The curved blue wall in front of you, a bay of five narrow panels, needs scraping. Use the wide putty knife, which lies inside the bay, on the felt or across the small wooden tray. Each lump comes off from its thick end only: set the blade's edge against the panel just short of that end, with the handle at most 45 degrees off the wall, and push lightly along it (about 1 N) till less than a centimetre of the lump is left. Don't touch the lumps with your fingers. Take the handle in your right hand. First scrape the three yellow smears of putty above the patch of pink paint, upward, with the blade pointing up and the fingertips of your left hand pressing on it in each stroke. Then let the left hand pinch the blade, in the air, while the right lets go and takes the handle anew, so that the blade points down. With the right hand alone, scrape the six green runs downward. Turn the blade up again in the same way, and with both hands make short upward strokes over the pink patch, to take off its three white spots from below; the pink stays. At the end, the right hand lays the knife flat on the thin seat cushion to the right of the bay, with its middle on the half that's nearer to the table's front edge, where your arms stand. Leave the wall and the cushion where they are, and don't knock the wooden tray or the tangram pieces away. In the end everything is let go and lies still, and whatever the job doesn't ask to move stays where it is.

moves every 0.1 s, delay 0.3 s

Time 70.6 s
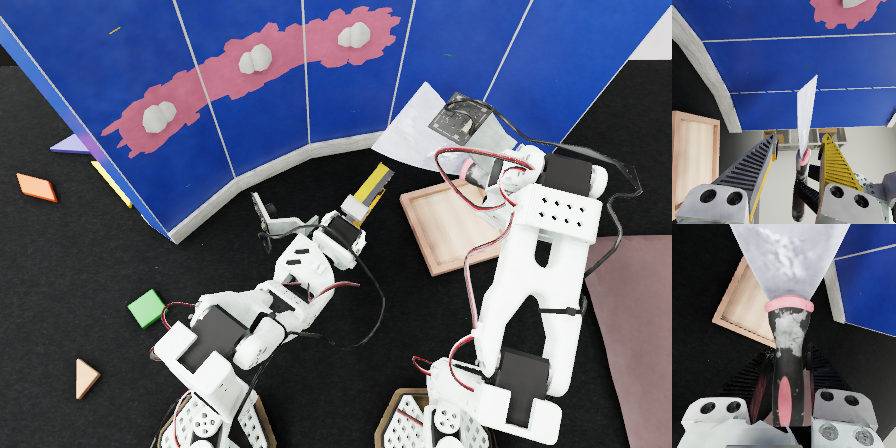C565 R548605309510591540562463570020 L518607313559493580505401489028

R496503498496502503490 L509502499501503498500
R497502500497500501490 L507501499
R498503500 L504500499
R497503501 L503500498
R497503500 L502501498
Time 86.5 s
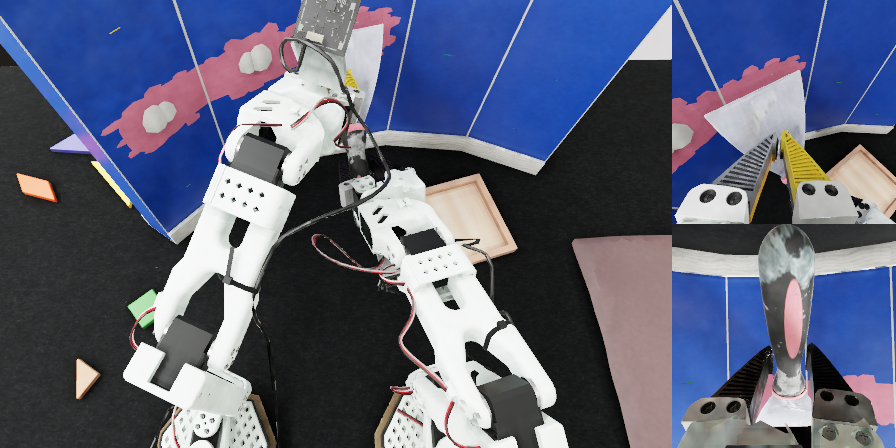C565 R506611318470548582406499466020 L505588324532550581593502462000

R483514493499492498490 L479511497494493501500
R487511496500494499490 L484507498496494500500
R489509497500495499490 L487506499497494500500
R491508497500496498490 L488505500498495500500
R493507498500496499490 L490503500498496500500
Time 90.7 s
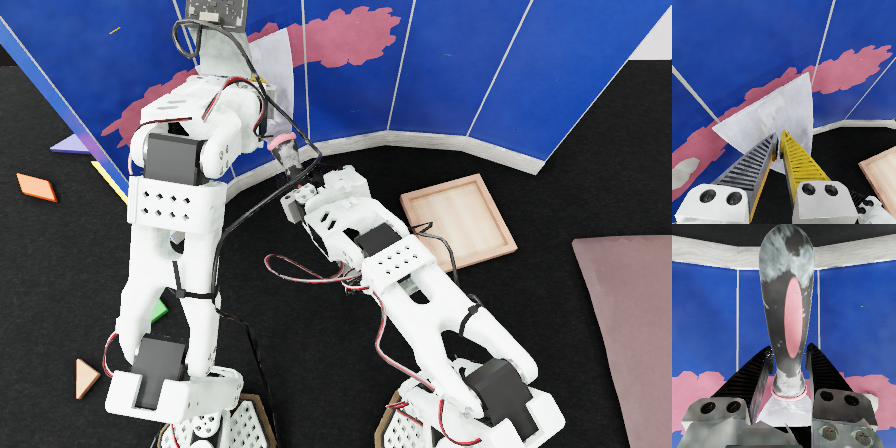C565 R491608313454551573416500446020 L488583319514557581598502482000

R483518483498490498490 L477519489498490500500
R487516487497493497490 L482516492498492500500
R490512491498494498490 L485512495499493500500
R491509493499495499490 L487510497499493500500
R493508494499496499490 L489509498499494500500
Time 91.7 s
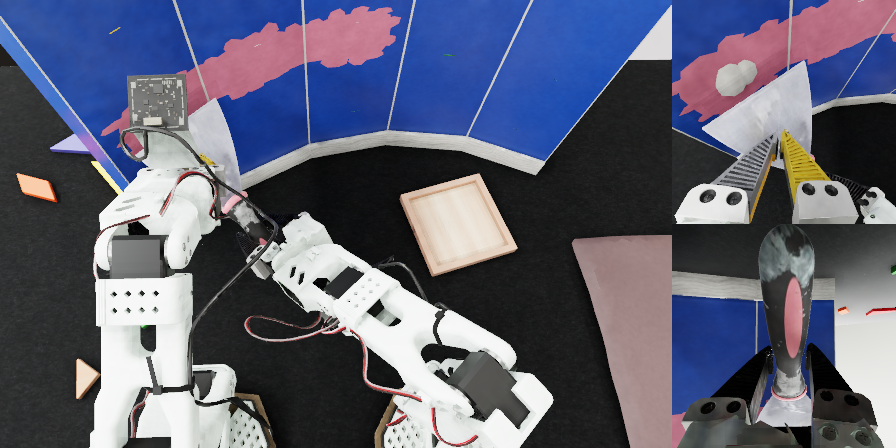C565 R479618302439553560430501428020 L473596309496563577600502504000

R496503498 L494504499500497500500
R498502498 L496502499
hold
hold
hold
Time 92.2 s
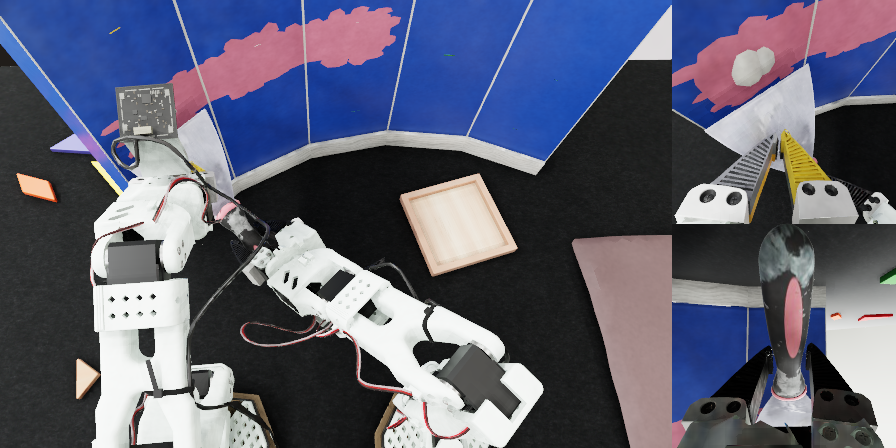C565 R477620301438554558432501426020 L471598308492564576600501509000

hold
R497502502500500499490 L495504505500497500500
R494504505 L490508509500495499500
R493504506500499499490 L488511510500495500500
R493504506 L488513511498495499500
R496502503 L490513509497496499500
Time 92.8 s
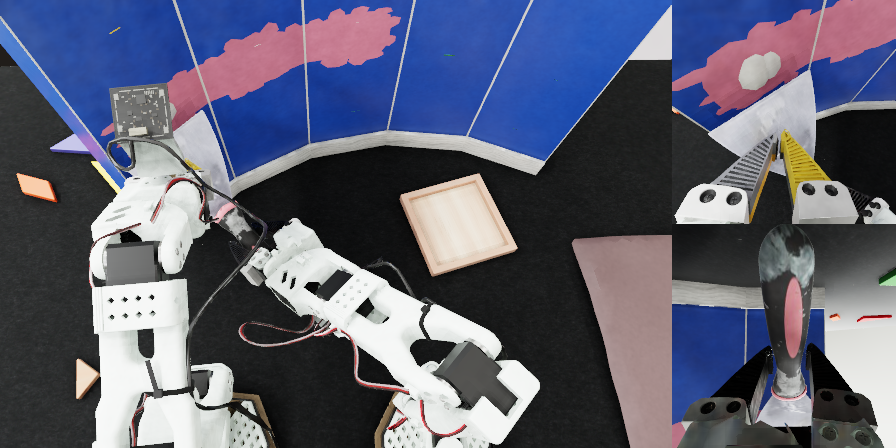C565 R476621302438554557433501426020 L469598310490561579599501512000

R499499500500499499490 L492514507496497499500
R501489499 L496506503496498499500
R501481499 L498500500494499499500
R499471501 L499489500496499499500
R498465502503500503490 L499482500497499499500
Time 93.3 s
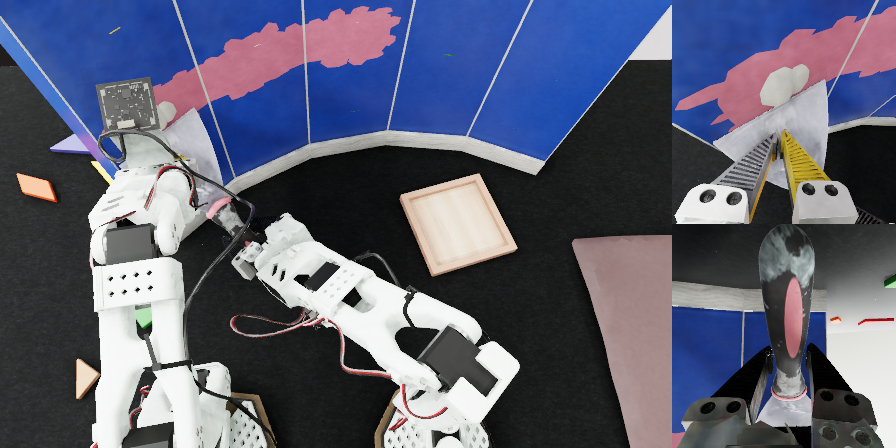C565 R476622302440558555433502426020 L465601314485561578598501518000

R498464502503500503490 L499479501
R498462502504500504490 L500477502
R497468503505500505490 L506475496500502500500
R497477503506500506490 L512474491502505500500
R513485505503505504490 L512486489502503498500
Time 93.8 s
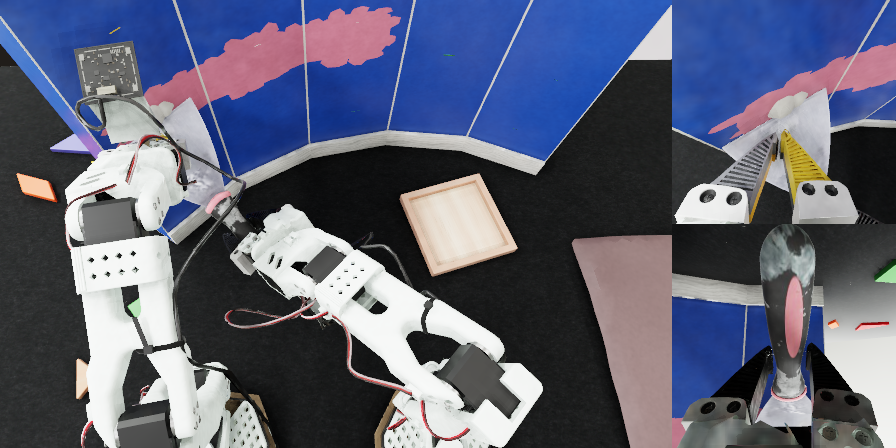C565 R476614301444564552433502426020 L464592314485563576598501518000

R530497506498511501490 L511499489500501496500
R536504507496514499490 L510504488499500495500
R538503510495516499490 L505503493500498495500
R539503510494517499490 L500503496501495495500
R530502509496514500490 L499502498501496496500
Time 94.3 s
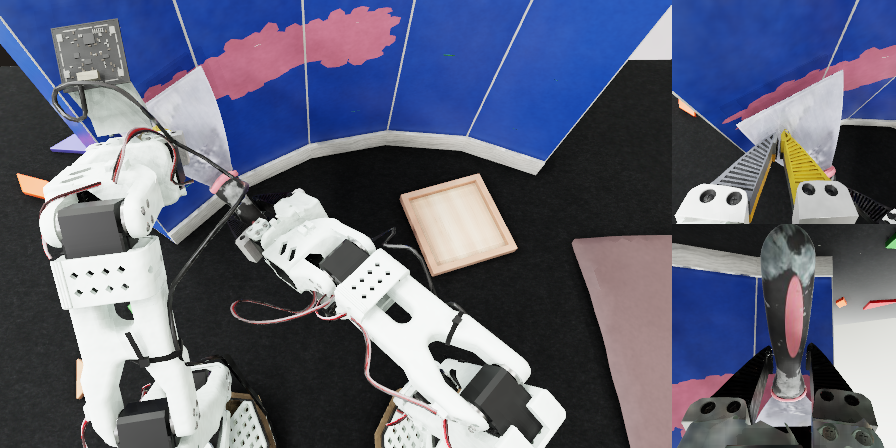C565 R483607303445558560427502431020 L468585309488562578598497517000

R530502508496515500490 L499503498501495495530
R536503508494517499490 L497504498501493494530
R528503506495514500490 L497503498501495496523
R528503505496514501490 L497504498501495496506
R534504505494517500490 L496505498501493494500
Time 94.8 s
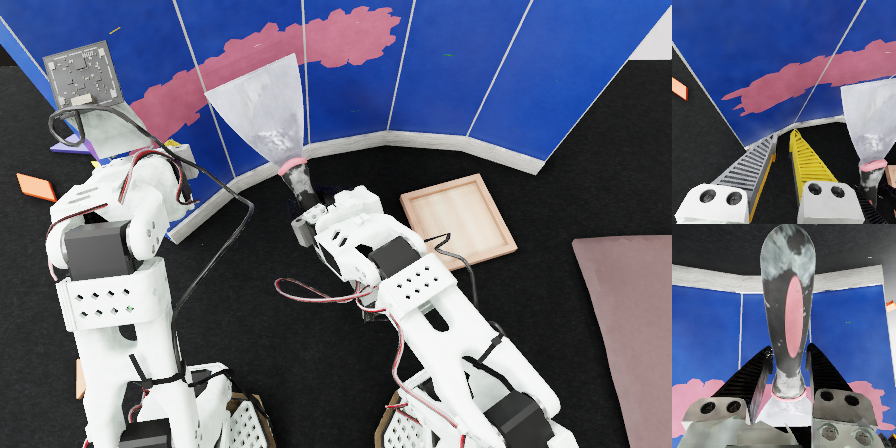C565 R499609308462564567413499452020 L468588307488563577596488525024

R526503504495514500490 L497503499501495496500
R526502502496514501490 L497503499501495496500
R534503502495518501490 L496505498501492494500
R540504501493521501490 L495506498501491493500
R539505500493521502490 L495506498501491493500
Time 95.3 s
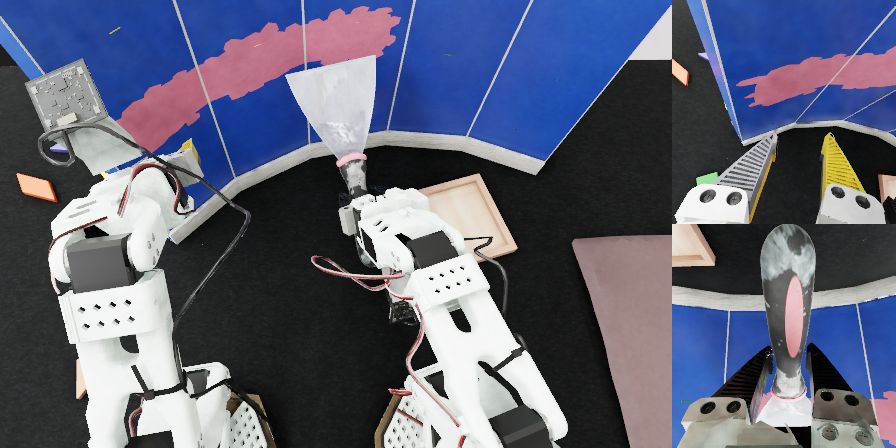C565 R510610310477569569404497471020 L466589306486563576592481533029

R538504498494521502490 L495505498502491493500
R538503497494521502490 L495505498502492493500
R537504496494521503490 L495505497501492494500
R536505495494521503490 L495505497501492493500
R536507492492521504490 L495506497502492493500
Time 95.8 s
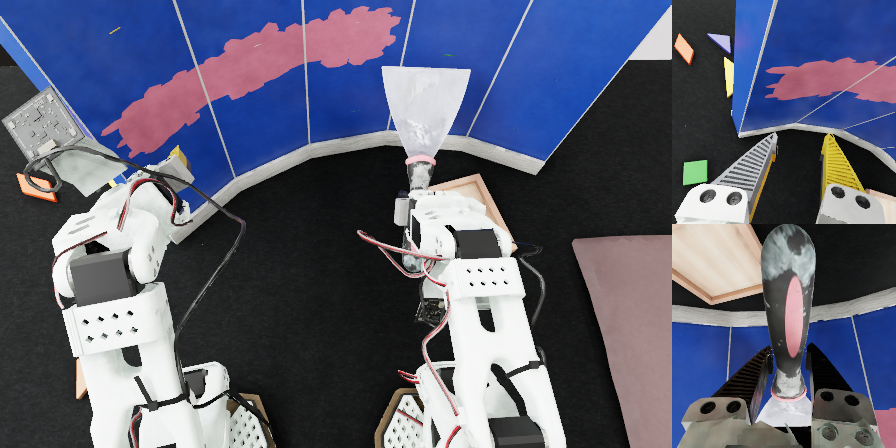C565 R529612310499576564400494505020 L464592305482563576583468546029

R535506491493521504490 L496506498502492493500
R535507489494521504490 L496506497502492493500
R534507488494521504490 L496505497502492493500
R534507486493522505490 L496505497502492493500
R533507485494522505490 L496505497502492493500
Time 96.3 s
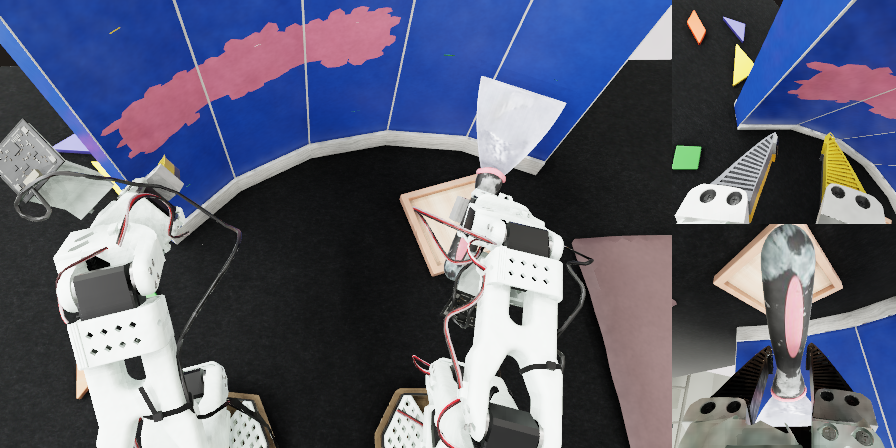C565 R546614307516582555408492538020 L461595304479563574571458556029

R532507484494521505490 L496506497502492494500
R532507483494521506490 L496505497502492494500
R532508481495522506490 L496505497502492493500
R531508479495521506490 L497505497503492493500
R530508478495521507490 L497506496503492494500
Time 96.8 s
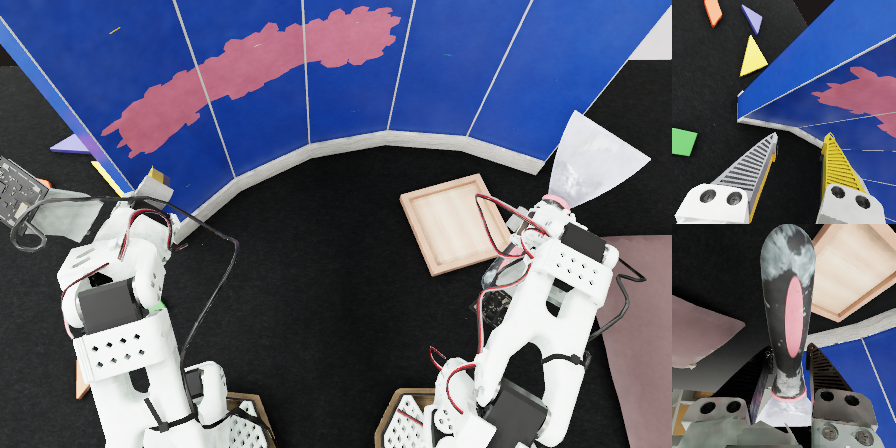C565 R562617301526588540427491567020 L459598302476564573556448564029

R530508477496521507490 L497506496502492494500
R529508475496521507490 L497506496502492493500
R528508474497521507490 L497505497502492494500
R517505483498514505490 L498503498501496497500
R516506481498514505490 L498503498501495496500
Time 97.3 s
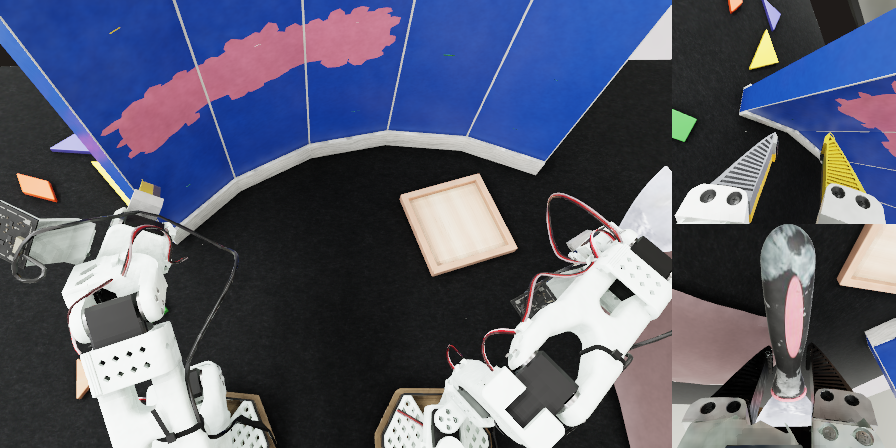C565 R577621291529593525454491588020 L458601300473564572540439568029

R521508476498517506490 L498504497502494494500
R517506480498514505490 L498503497502495496500
R516505480498513505490 L498503498502496497500
R520506474498516506490 L498504497502494495500
R516506477499515505490 L499503497502495496500
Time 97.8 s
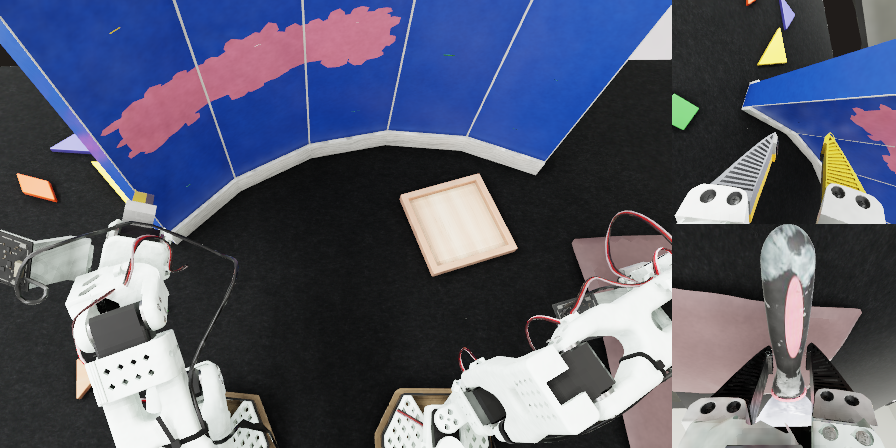C565 R587623283527595515477491597020 L457602299472564571529435570029

R515507477499514505490 L499503498502495496500
R515507475499514506490 L498504497501495495500
R516506474499515506490 L498503497501495496500
R511505479499512505490 L499502498502496497500
R509505482500510504490 L500503498501497497500
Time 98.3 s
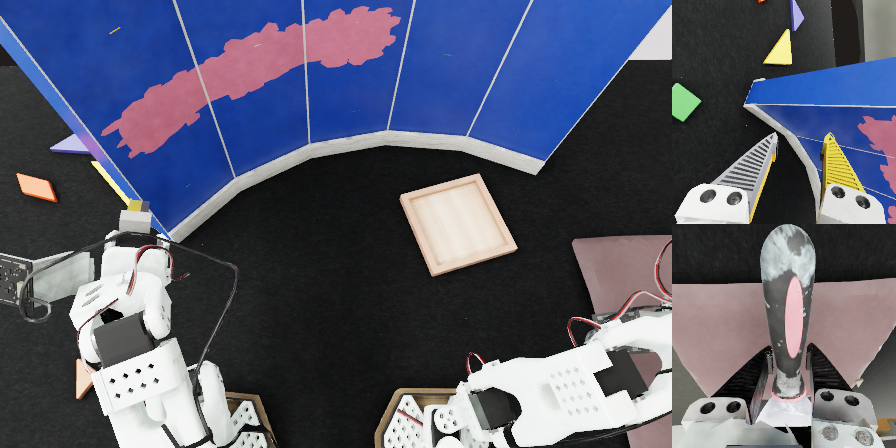C565 R596625272523597508499492600020 L456604298470564571518431570029

R506504484500508504490 L500502498500498498500
R505504487500507503490 L500501499500498498500
R503503489500506503490 L500502499
R502503490500506503490 L499502499500498498500
R503502490500505503490 L499501499
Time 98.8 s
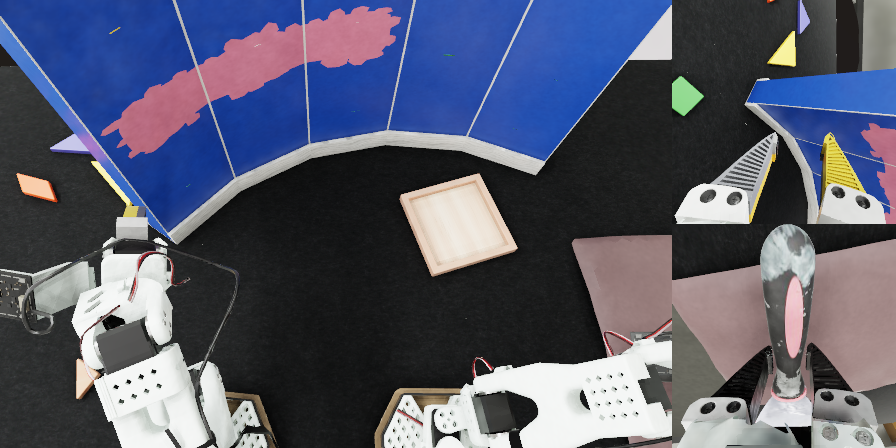C565 R601627265520598505512493599020 L455605297469563571512429569029

R502502490500505503490 L500501499500498499500
R502503490500505502490 L500502499501499498500
R501502493500504502490 L500502499
R499502495500503503490
R498501497500503502490
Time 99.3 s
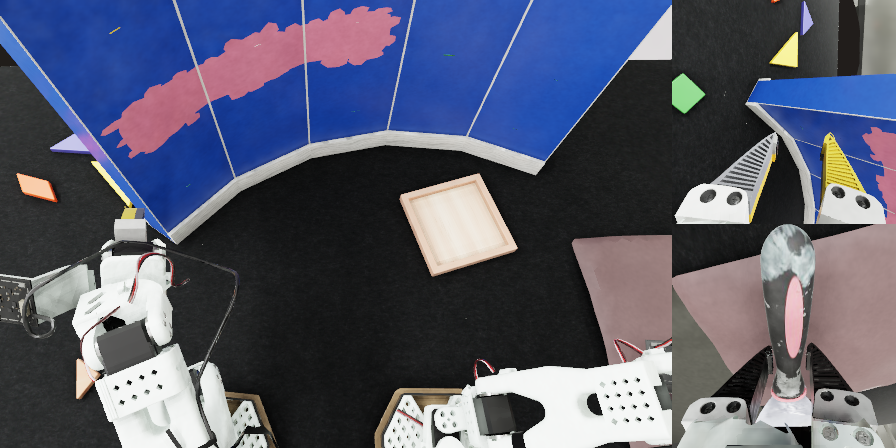C565 R604628262519598503517493598020 L455606296469564571509428569029

R498501497500503502490
R498501496
R498501497
R499501497
hold
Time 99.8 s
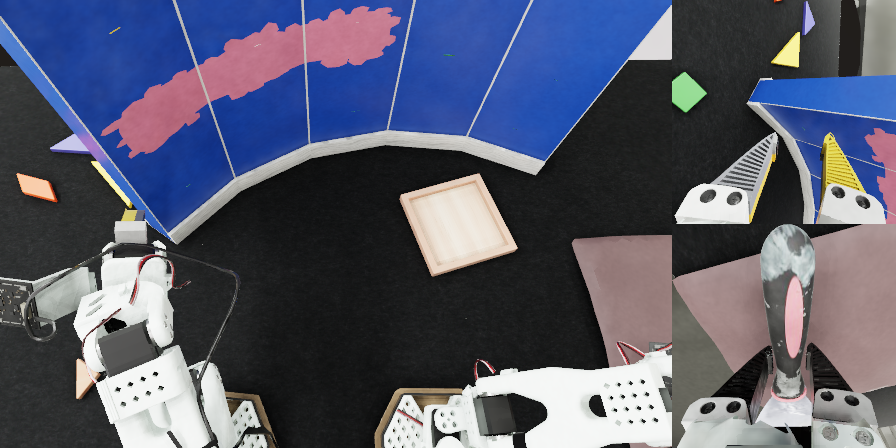C565 R604628262518598503519493598020 L455606296469564570508428569029

hold
hold
hold
R500507501
R501513502500499501490
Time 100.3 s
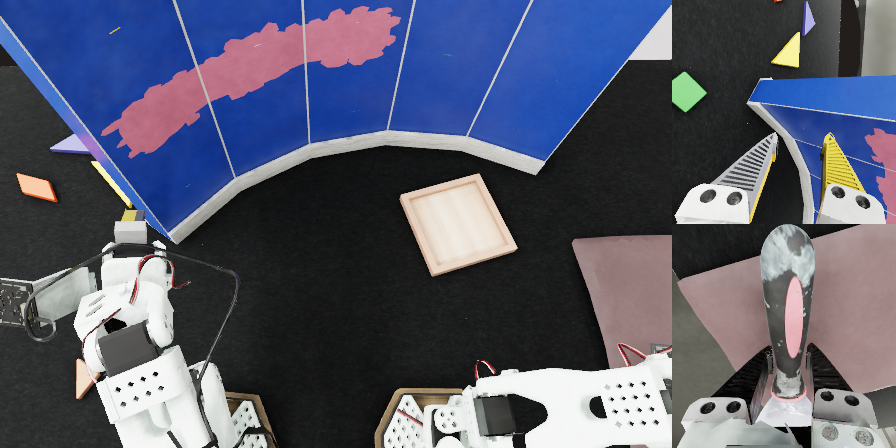C565 R603628261517598503520494598020 L455606296469564570508428569029

R501512502
R501510502500500501490
R502508501
R502509500
R502506501
R501506500500500501490
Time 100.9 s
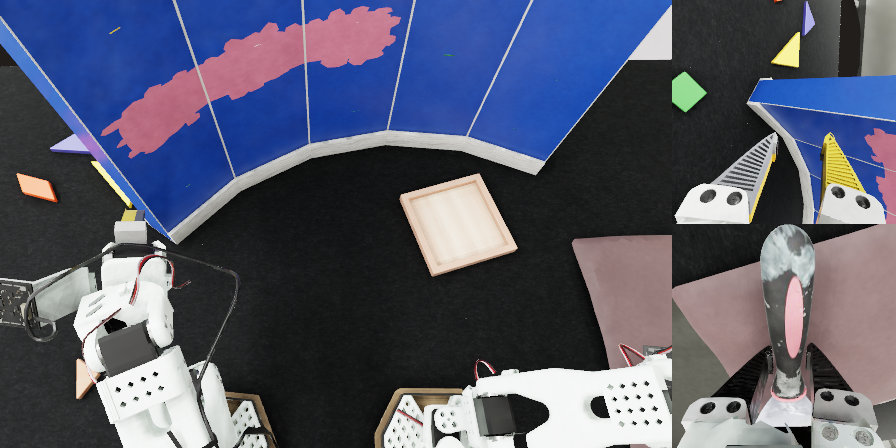C565 R603633261514599503521494598020 L455606296469564570508428569029

R501507500
R501507500
R502503500
hold
hold
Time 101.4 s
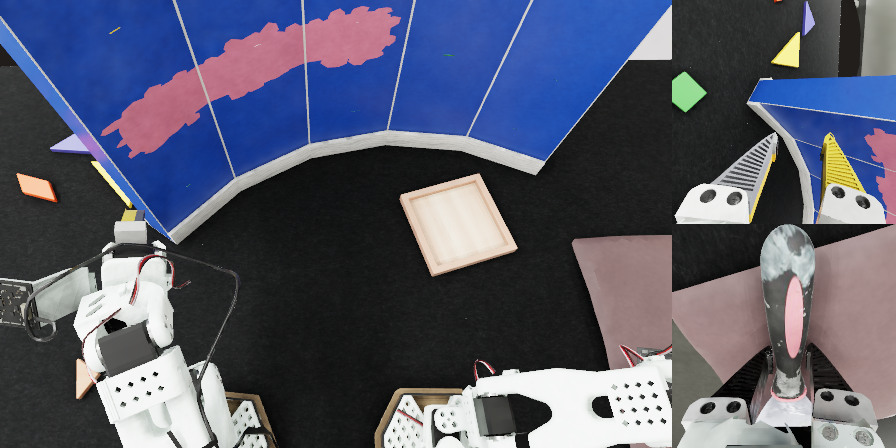C565 R604636261513599503521494598020 L455606296469564570508428569029

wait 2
R501500500500500500516
R501500500500500500516
R500500500500500500514
R498501500
hold
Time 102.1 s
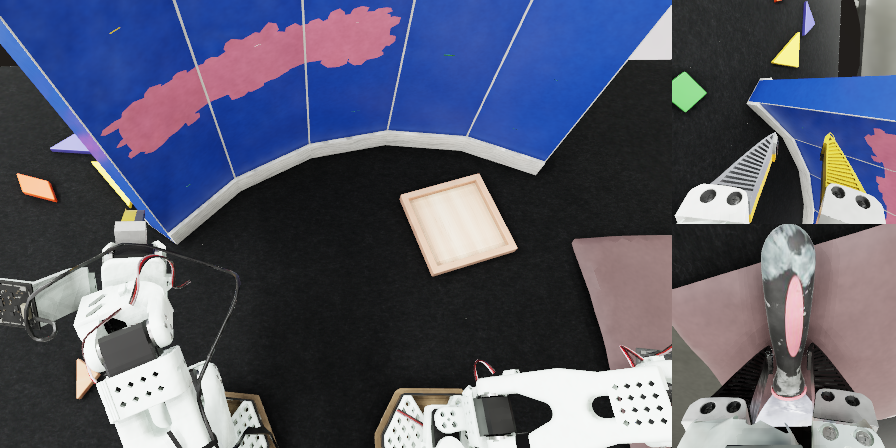C565 R605636261515599503521494598032 L455606296469564570508428569029

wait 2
R495491498500500502500
R491482497500501503500
R490469497500501498500
R489461497500501495500
R487458498500500494500
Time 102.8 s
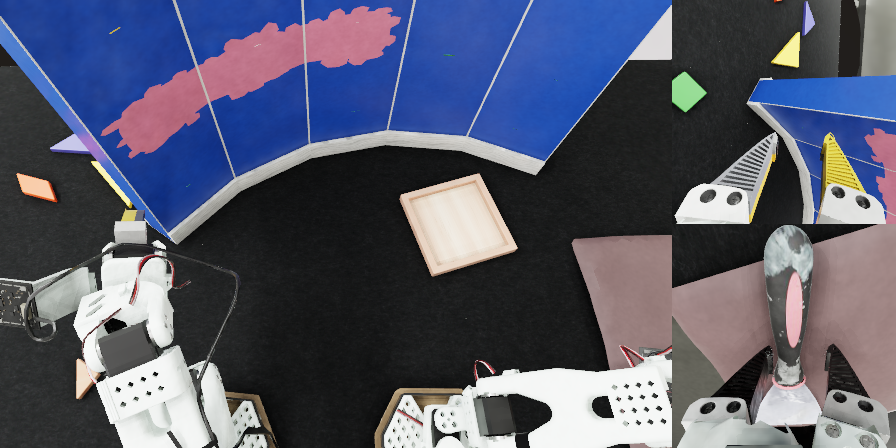C565 R603633261513599503522495597035 L455606296469564570508428569029

R486459498500500493500
R491476499500500495500
R497493499
hold
hold
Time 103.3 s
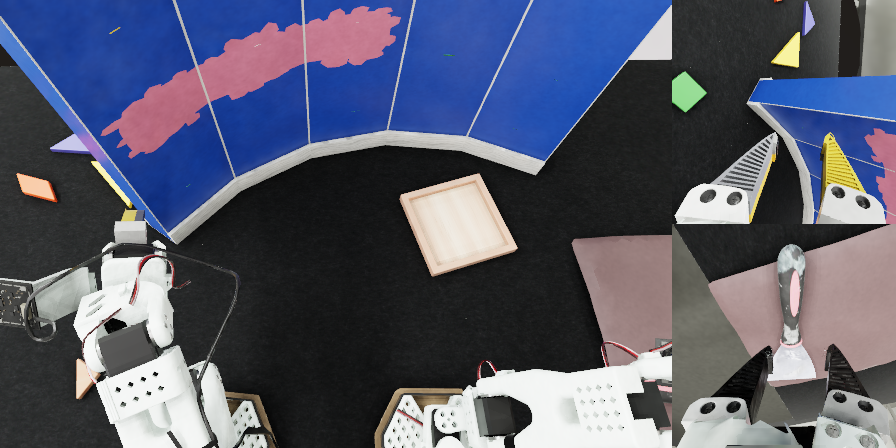C565 R598614260524597503522491597035 L455606296469564570508428569029

hold
hold
hold
hold
hold
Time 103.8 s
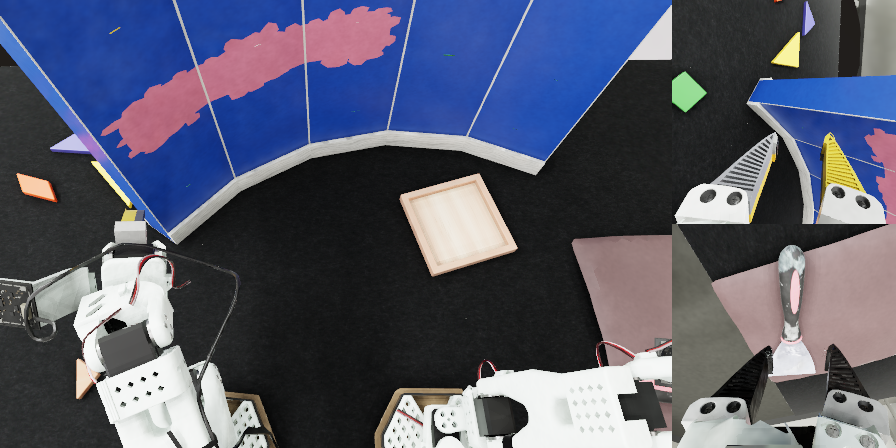C565 R597615259523597503522492597035 L455606296469564570508428569029

hold
hold
hold
hold
hold
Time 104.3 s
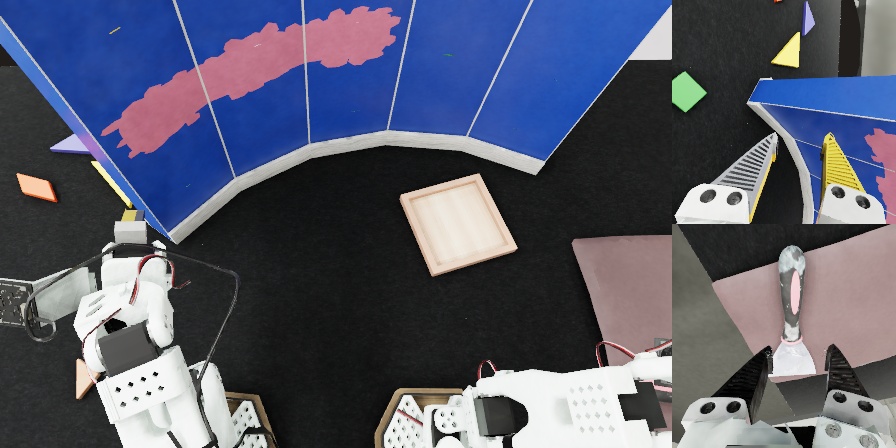C565 R597615259523597503522492597035 L455606296469564570508428569029

hold
hold
hold
hold
hold
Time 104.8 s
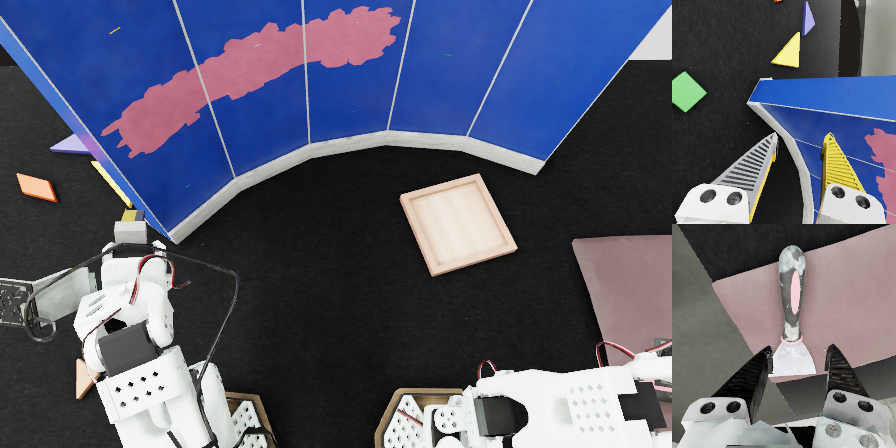C565 R597615259523597503522492597035 L455606296469564570508428569029

done
